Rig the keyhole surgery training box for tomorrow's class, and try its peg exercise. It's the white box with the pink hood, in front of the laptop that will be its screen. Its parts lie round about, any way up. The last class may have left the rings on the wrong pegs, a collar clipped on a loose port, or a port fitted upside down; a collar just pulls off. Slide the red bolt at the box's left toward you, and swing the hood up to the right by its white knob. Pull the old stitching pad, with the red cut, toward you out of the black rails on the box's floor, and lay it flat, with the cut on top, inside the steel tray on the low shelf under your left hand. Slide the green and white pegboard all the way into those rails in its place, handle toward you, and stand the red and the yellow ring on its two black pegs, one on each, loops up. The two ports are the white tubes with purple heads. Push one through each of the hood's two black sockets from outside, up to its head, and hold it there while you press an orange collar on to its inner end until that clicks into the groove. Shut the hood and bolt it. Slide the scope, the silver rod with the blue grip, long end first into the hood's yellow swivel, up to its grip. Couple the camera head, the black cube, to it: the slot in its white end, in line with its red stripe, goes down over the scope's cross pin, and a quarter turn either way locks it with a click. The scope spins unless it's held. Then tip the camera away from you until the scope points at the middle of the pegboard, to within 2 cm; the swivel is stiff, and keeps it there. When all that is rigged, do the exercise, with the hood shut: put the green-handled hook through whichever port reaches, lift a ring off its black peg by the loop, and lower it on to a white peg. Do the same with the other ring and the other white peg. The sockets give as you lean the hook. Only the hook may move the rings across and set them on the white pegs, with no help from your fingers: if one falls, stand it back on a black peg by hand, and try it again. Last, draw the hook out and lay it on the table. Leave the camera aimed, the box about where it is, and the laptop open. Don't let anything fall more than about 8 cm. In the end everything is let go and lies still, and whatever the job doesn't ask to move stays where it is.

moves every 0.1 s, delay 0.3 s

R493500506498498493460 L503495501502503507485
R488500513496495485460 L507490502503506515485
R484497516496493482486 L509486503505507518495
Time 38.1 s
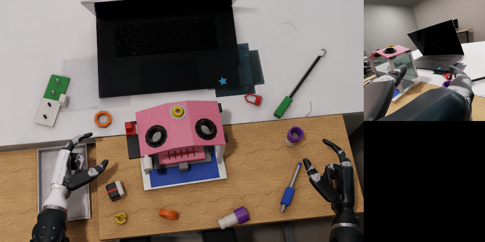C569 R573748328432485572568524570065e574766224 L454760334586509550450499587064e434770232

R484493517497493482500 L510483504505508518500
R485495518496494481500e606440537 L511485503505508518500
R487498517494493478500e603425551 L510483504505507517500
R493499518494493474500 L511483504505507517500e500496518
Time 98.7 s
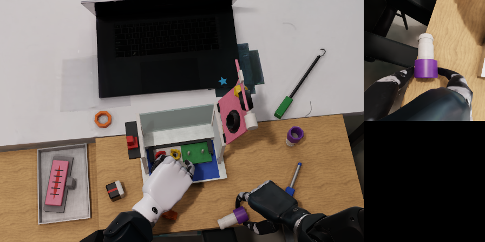C569 R536780301450585485460493591033e603698288 L496763322494581558586475544053e426760258

L494509482511513508500
L495509482511513508500
L494509482512513508500
L494509482511514508500e476486496
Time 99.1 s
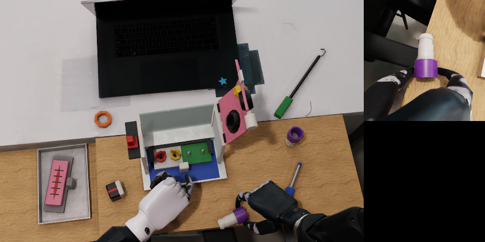C569 R536780301450585485460493591033e603698288 L495764316499568573595477523053e417758253

L493510483511513509500e477486498
L493509486512512509500
L494508486511512507500
L494509487510511506500
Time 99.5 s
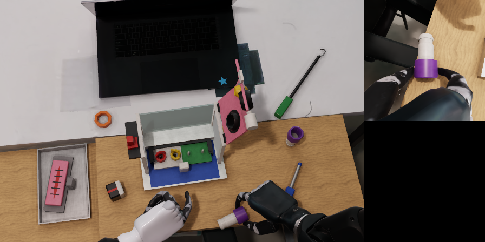C569 R536780301450585485460493591033e603698288 L495766308509554584599484500053e408754250

L494508491507507505500
L495510494504504504500
L497509496503503503500
L498510497502503502500
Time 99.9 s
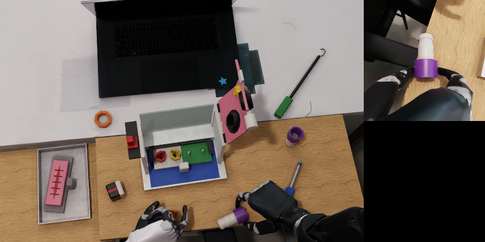C569 R536780301450585485460493591033e603698288 L493768303519541589598493482053e402751249

L498508497502503502500
L497509496502503502500
L497509496502503502500
L497507498
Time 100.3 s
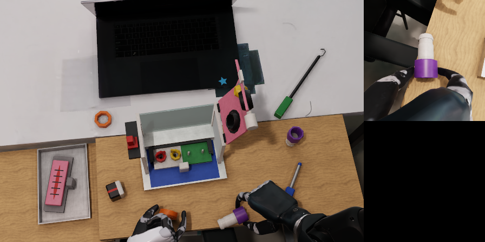C569 R536780301450585485460493591033e603698288 L493771302522537590597497477053e401750248

L498503499
hold
L498501500
L498501500
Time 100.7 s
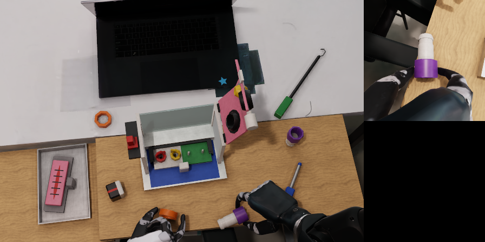C569 R536780301450585485460493591033e603698288 L493773301524535590597499474053e401750247

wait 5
L501504500
L501508501
L502509501
L502508500
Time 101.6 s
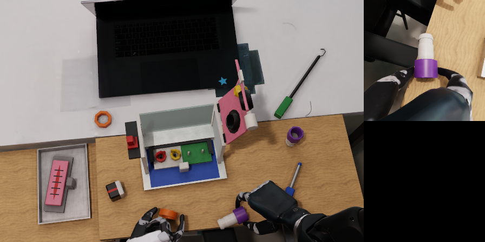C569 R536780301450585485460493591033e603698288 L492773301524535590597500474053e401750247

L502508500
L502509500
L502507500
L502504499500500500460
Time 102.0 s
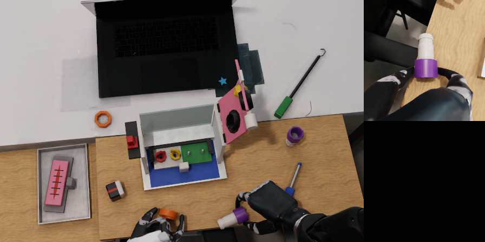C569 R536780301450585485460493591033e603698288 L492776301524535590597500474053e401751247

L502501499500500500460
L502500499500500499465
L502500500500500499465
L502500500500500500465
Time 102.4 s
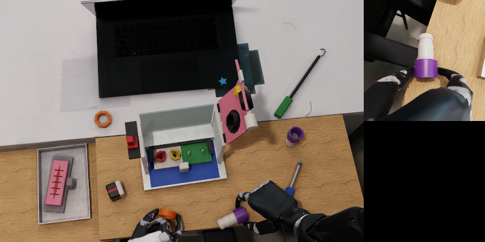C569 R536780301450585485460493591033e603698288 L492779301524535591597501474040e402752246

hold
hold
hold
hold
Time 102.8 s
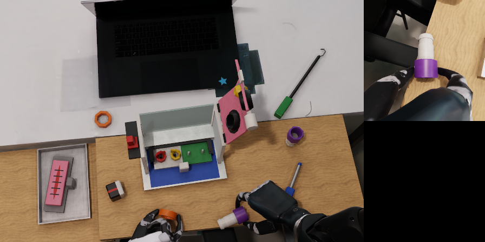C569 R536780301450585485460493591033e603699288 L492779301524535590597500474040e402752246

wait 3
Re510507491
Re520514481
R502500499e524519475
R505502499e524521472
R504501500e523523470
R504501501e522526467
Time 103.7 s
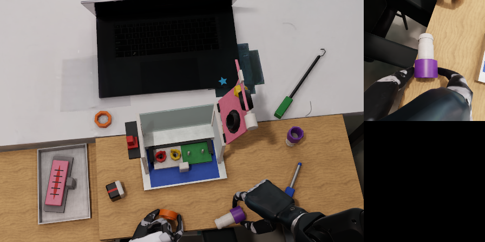C569 R534779301450585484459493591033e606702285 L493779301524535590597500474040e402752246

R505501502e521528465
R506501502e518530464
R506500502e516532462
R506500503e514535459
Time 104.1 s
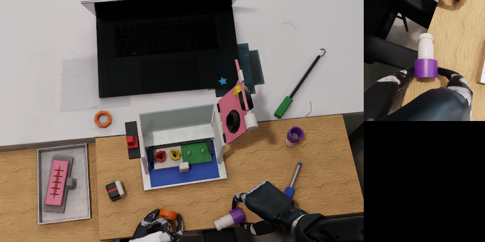C569 R534779300449584484459493591033e613709276 L493779301524535590597500474040e402752246

R506500503e511539457
R506500502e507542455
R506501502e503544454
R506501502e499545453
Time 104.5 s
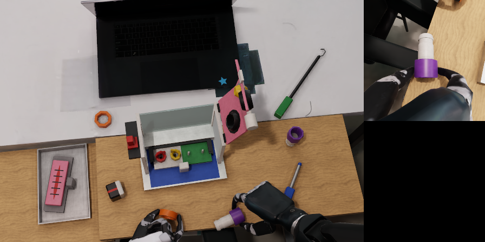C569 R534779300449584484459493591033e616716268 L493779301524535590597500474040e402752246

R507502502e495547453
R510503502500503498490e491547452
R512503503500503497490e487547452
R514504504500504497490e483547453
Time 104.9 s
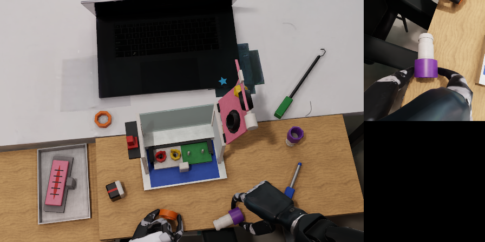C569 R533779300448584484458492591033e617726258 L493779301524535590597500474040e402752246

R513504503500503497490e478547455
R512504502500503497490e476544459
R511504502500503497490
R510504501500503498490
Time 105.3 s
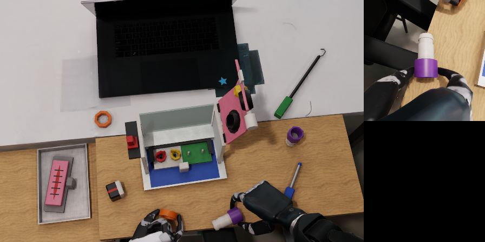C569 R533779300448584484458492591033e615736250 L493779301524535590597500474040e402752246

R509502502500501497490e488519482
R509501503501501497490e488518485
R507501503
R509502502500501497490
